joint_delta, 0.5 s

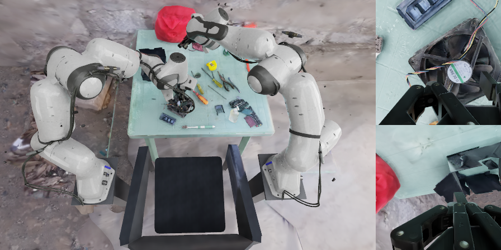R joints 38 42 -6 -81 52 148 -73, 678 30 197, 23 60 -77, -93 37 0, 0. L joints -29 26 -19 -119 13 142 10, 386 37 65, -2 0 -100, 92 38 -2, 56. Camera -287 9 1135, 44 -1 -90, -2 -100 0

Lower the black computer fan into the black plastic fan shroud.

R500500500500500500500499 L481526519500523531467499
